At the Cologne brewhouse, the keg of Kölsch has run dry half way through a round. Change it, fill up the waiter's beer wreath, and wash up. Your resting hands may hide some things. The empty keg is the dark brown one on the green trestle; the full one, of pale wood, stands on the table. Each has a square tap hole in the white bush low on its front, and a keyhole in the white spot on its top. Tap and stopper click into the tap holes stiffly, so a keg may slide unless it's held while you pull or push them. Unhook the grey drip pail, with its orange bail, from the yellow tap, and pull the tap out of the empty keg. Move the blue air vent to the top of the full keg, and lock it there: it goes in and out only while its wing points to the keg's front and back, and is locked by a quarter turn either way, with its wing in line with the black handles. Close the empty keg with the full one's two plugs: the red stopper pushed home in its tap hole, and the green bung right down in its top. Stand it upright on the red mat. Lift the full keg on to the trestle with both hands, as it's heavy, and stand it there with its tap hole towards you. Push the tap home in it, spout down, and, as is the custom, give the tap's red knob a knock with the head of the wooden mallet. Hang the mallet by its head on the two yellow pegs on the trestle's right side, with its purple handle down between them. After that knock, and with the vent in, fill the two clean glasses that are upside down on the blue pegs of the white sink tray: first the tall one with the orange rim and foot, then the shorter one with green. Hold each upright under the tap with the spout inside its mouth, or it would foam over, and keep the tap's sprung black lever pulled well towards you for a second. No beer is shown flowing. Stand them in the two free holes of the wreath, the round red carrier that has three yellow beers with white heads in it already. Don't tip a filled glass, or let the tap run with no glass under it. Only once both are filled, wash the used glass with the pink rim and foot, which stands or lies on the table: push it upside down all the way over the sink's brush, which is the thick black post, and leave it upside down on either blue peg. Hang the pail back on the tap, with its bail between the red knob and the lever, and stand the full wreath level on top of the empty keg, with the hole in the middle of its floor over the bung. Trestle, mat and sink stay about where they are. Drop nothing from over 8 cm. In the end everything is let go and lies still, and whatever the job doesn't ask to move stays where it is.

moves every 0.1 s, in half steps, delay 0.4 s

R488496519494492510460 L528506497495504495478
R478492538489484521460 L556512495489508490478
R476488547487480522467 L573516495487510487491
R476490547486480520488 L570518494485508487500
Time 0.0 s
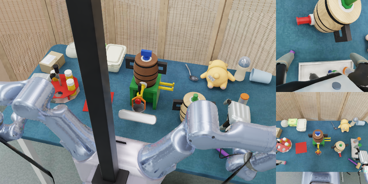C546 R588721425475586545529462588099e603649345 L409714458535584541506455589098e365648392

R476490547486480520494 L570518494485508487500
R479490548486480520500 L570516494486508485500
R479490548486478520500 L570516494486508485500
R477490549486478520500 L571514495487510487500
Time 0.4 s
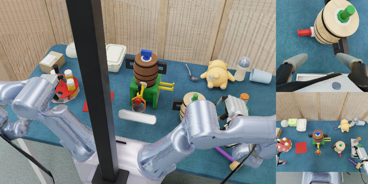C546 R584720431460584537526471592052e604643350 L417716457541584535507459591078e366649394

R476492547486478520500 L573514495487510487500
R476494545486478520500 L573514495487510487500
R476498545486478518500 L572514493487508487500
R471498544486478518500 L570514494487508487500
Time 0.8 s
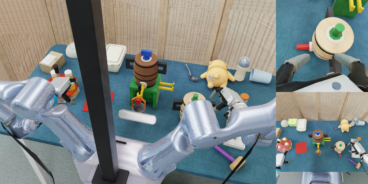C546 R578718442439576521516486598044e602635360 L432720456551583522509469595078e368653399

R481502525494486508500 L572514493486510485500
R493504506500492498500 L573514495486510485500
R497504497 L571514495487510487500
L571514495485508487500
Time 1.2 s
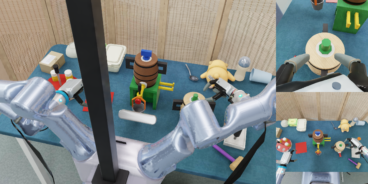C546 R573715451424565504504498600044e600633370 L446723455559580511513477597078e371658405

L571514495485508487500
L573514495487510487500
L571514497487510487500
L571514497487510487500
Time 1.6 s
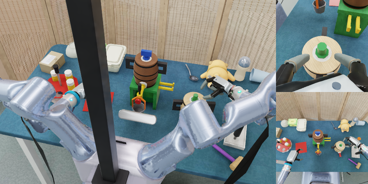C546 R571716453423564500499500600044e599634375 L461726453567574499517485597078e376663410

L567512498487508489500
L557512497489508490500
L547508499492506492500
L525506500495504497500
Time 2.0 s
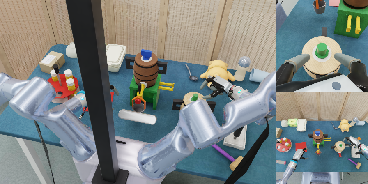C546 R571716453423564500499499600044e599634375 L474729453574567488522493597078e382667416

L522502499497502497500
L523504501497502497500
L525504500495502495500
L519502502495502497500
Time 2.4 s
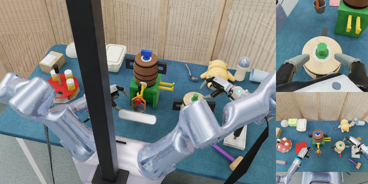C546 R571716453423564499499500600044e599634375 L485731452577561480526498596078e388670420

L516502500497502497500
L516502500497502497500
L516502500497504497500
L516500500
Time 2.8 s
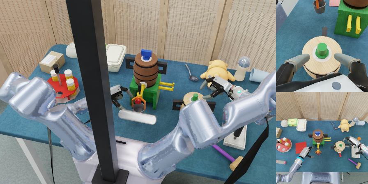C546 R571716453423564499499500600044e599634375 L489732452578559477528500596078e390671421

L510502500
L506500499
hold
hold
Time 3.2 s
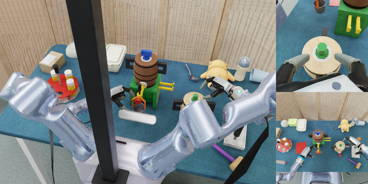C546 R571716453423564499499500600044e599634375 L491732452579556475529502596078e391672422

hold
R488512501 L512508497
R474524502 L523516494
R466528502 L531520491
R466528502 L531520491
R476518502 L521514493
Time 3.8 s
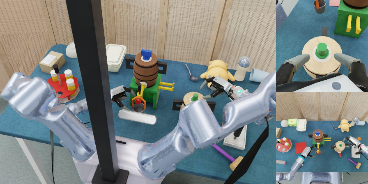C546 R571716453424565499499499600044e599634375 L492733452579556475529502596078e393672423

R484510500 L513508495
R496504501500502502468 L506504499500500500466
R498502500500502502468 L504502499500500500466
R500500500500502500490 L502502500500500500488
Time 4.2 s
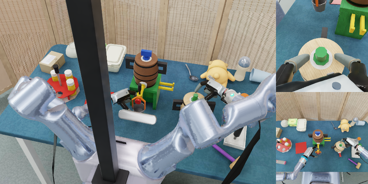C546 R565721454424565499498499600044e599638376 L498736451579556475530502596078e397677422

L500500500500500500493
L500500500500500500493
L500500500500500500493
R500482500500500500505 L499494496494500501490
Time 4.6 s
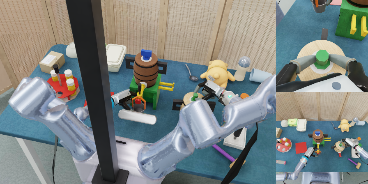C546 R564722454424565499499499600019e599639376 L499737451579556475530502596055e398678422

R500464500 L498488492490500502490
R500450502 L498484492488502503490
R501448504 L497484495488502503490
R478462493507492488500 L493490481482502504490
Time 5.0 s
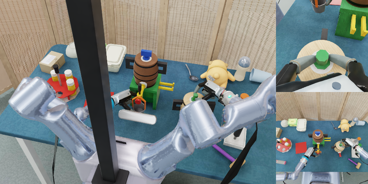C546 R564722453424565500499500600019e599638375 L499737450579556474530502596055e398678423

R453474482517484477500 L489494463477504508490
R439480476519482477500 L488496451481504505490
R445482476519484477500 L488496451488502503490
R450486479519484475500 L484520450500512498490
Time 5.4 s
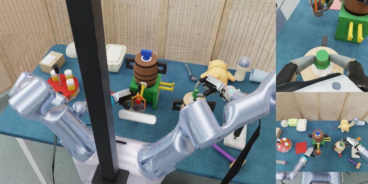C546 R563714453425566499498499600019e599632374 L498735448577556469530511595055e397673425

R452492479519484475500 L482540451505524495490
R458498479519486477500 L485548446509532496490
R460504481519486477500 L494540440511536495490
R460510481519486475500 L502534438511538495490
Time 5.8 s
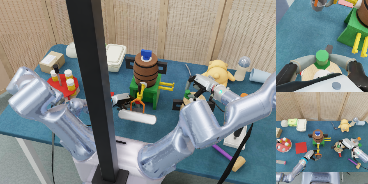C546 R552712448440580500482487597019e599629371 L497734439575553460534521592055e396670427

R462514480519486475500 L508534437512540497490
R469520481519486475500 L509530436512540497490
R473526482519486475500 L509530436510540498490
R475532483519486475500 L508532438510540498490
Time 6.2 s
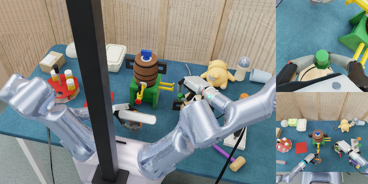C546 R544712444458590506467478592019e600631370 L495742429567553448553515584055e391672421

R477534483518488473500 L504534439509540496490
R482538484518488473500 L501522461505526497490
R484542483516488474500 L501508485504512499490
R490546486518488471500
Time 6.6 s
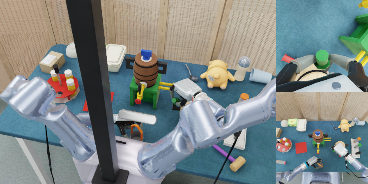C546 R538716441476596517452473583019e600637371 L497748417554554435573509568055e393674422

R493548487518488473500
R495550489520490473500
R495552489520490471500
R495554489518490471500
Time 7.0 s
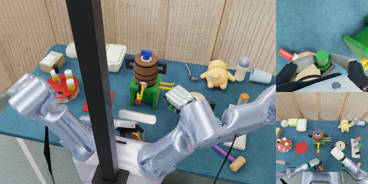C546 R535724439495596529438474574019e600647372 L497751411545555430582506557055e398675425

R496554493517490469500
R498556492517490469500
R498554492518490471500
R499534494510496483500
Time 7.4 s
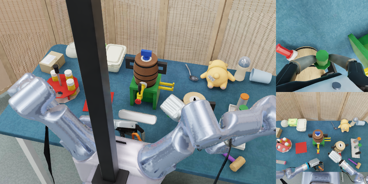C546 R535733437511590542429478566019e598657371 L497751411544555430582506556055e398675425

R499528496509496486500
R502530500512494481500
R501534496512494481500
R497520497506498490500
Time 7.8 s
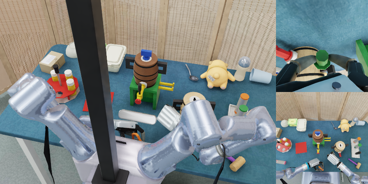C546 R535744436527579555420488558019e594669370 L497751411544555429582506556055e398675425

R500516498504498491500
R502516500505498488500
R501518498505498488500
R499516496506498490500
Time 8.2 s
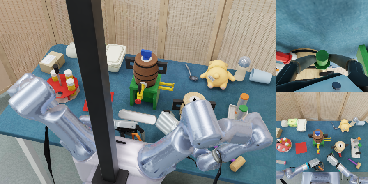C546 R535750436534571562416493554019e591675369 L497751411544555429582506556055e398675425

R501516498506498490500
R501516498506498490500
R500512498504498493500
R500506498
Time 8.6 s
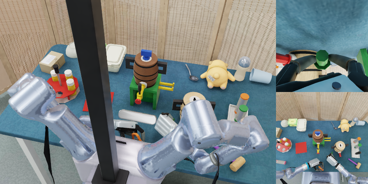C546 R536753436538566565415497553019e589678369 L497751411544555429583506556055e398675425

hold
hold
hold
R500508498 L498508500
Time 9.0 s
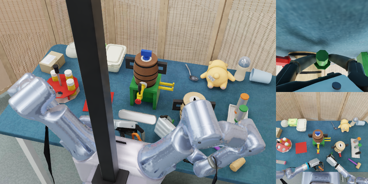C546 R536756436541562567414500552019e587680368 L497751411544555429583506556055e398675425

R500514500 L498516500502502500490
R500518498500502500500 L500520498
R500518500 L501518498
R498512499 L500510498
hold
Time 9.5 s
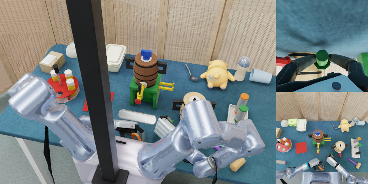C546 R536756436541561568414500552019e586681368 L497752411544555430583506556055e399675425

R500500498500500500527 L500500498500502500527
R502502500500502500527 L502502500500502500527
R500502500500502500514 L500502500500500500515
L500500500500500500505
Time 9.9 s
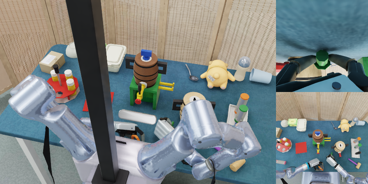C546 R536759436542561567415500552019e584683368 L497755411544556430583505556055e400677425

R490482482 L488484519
R479466462 L475468541
R476452479487504505536 L474464554493492504473
R485450506475508506536 L481468548485486508473
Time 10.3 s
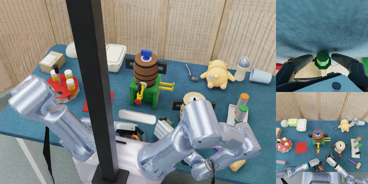C546 R535759435542561567415500553033e585683367 L497755411543556429583505555068e400676425

R493438532468508505520 L489472542478480509487
R497438538465506506506 L491476541474476510500
R500460527479504505500 L495488524481486507500
R500456518481500505500 L495488524483486506500
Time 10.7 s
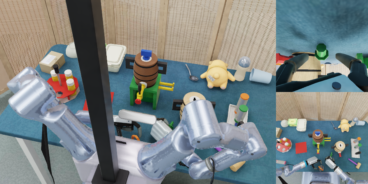C546 R531752431542565563416502554056e588679366 L493750418545553428581509558054e398670428

R497444515470498505500 L495486530479482507500
R497440523480498503500 L497486530483484506500
R497442515482496502500 L496488528485486506500
R495438505477492506500 L496486528481484507500
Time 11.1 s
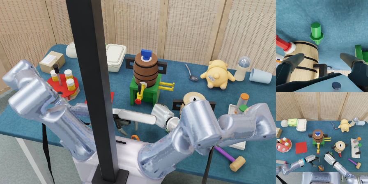C546 R530742437542578547418510556064e594665374 L491746423551545427573523565046e396663430

R497426515481490505500 L495486530481484507500
R499430515482488504500 L495486530483484506500
R493426512485486506500 L495486530483484506500
R494422516487486505500 L495486532481484507500
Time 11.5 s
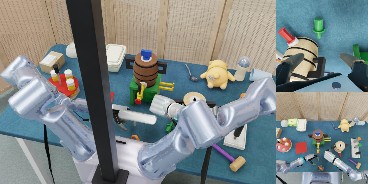C546 R529732439538586534416516552064e595646382 L490743428558538427564535569046e395659432

R498452511492490502500 L498490519489490505500
R497456515494490501500 L498490519489490505500
R490446517489490507500 L497488523483486506500
R485428530490488511500 L493488530483484506500
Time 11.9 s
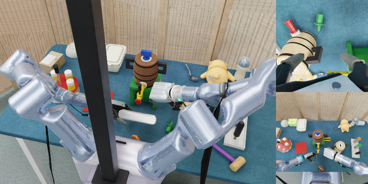C546 R527718441530592524411518543064e594628381 L489741434564531430554547570046e395654433

R484434535492488510500 L495488530483482506500
R478440538492490510500 L494488528481482507500
R474442539493490512500 L497486530481484509500
R472446546496490511500 L495488530481484509500
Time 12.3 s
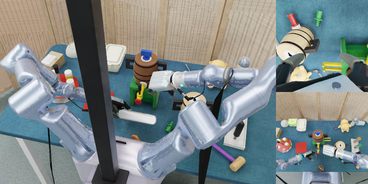C546 R526707444525595520408517535065e595624378 L488739438569526433546556569046e397649435

R471452550498492511500 L497486532483482508500
R469452551496492511500 L494488528481482509500
R471456552496494511500 L495484532478480509500
R472460554498496511500 L496482536476476510500
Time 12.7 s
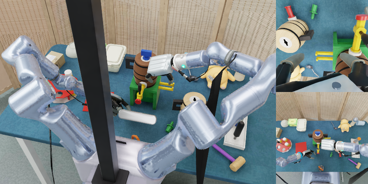C546 R523696451518597517405513529065e594625381 L487737443575521438536566566046e400643437

R472466554500496508500 L499478539474474512500
R470468554500496508500 L500478535474474512500
R470472554500498510500 L502478534476476512500
R470474554500498510500 L503478530474476512500
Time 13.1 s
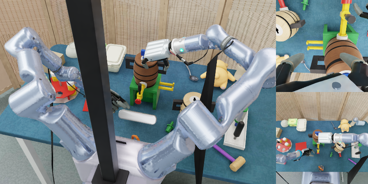C546 R518686464510598516403506525065e588628391 L487733449583517447521578558046e405635439

R472474556500498508500 L506476527474474512500
R471476552500498508500 L509478522478476511500
R478484530 L507486513485486508500
R485494508 L509484512483484508500
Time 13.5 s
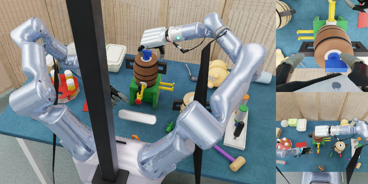C546 R514680475505599516403501524065e580630400 L486729456591515460504589545046e413626440

R494498499 L510478516478476511500
L519474512478476511500
L518476508482480510500
R496500499 L513482503485486508500
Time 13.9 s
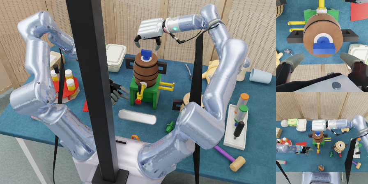C546 R510676484501599516403497524065e570632407 L488726460595517472492595531046e421620440

R496498499 L513488501489488507500
L512490499489488507500
L514488499491490504500
L513488501491490504500
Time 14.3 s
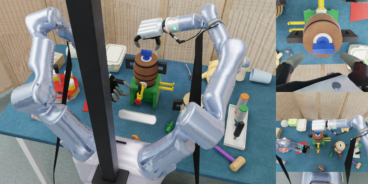C546 R510676484501599516403497524065e569632407 L491721462597521485481597515046e428616439

L510490500491490506500
L508492500495494503500
L504496499
hold
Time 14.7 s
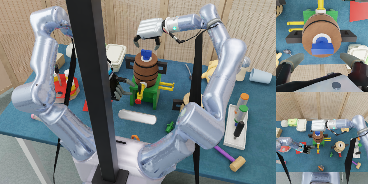C546 R510676484500599516403497523065e569632407 L493719462597524491477597506046e432614438

hold
hold
R500516502 L518504500
R499530504 L534510498
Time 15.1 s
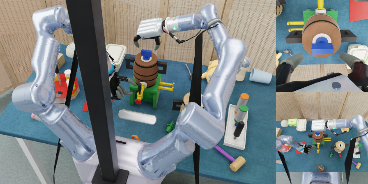C546 R509676484500599516403496523065e569632407 L494718462597525494475597502046e435614438

R501540506 L546512495
R504540507 L546510495
R503530505 L534506496
R503520503 L521504495
R505510503500502500466 L510502498498500500475
R505506503500502500466 L506500499498500500475
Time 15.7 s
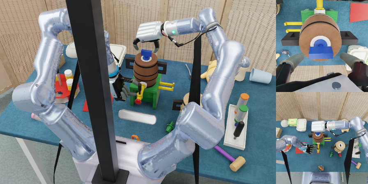C546 R509681485500599517403496523065e569635408 L500720462596526495474597502046e438616438

R504504501500500500485 L504498499500500500482
L504498499500500500494
L504498499
hold
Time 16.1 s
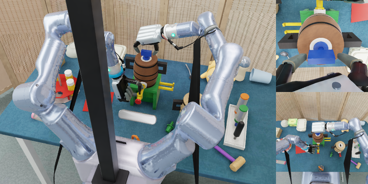C546 R509684485500599516403496523050e568637408 L503721462596526494474597501026e441617438

R500502502500500498506
R500502502500518498500
R500502500498534500500
R506502499501538498500
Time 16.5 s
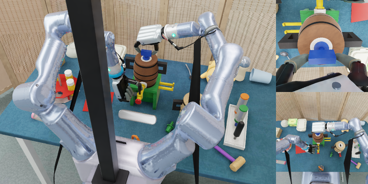C546 R509684485500599517403496523045e569637408 L503721462596526494474597501018e442618438

R506504499501538498500
R504502499503538497500
R506502499501538498500
R503502497501536496500
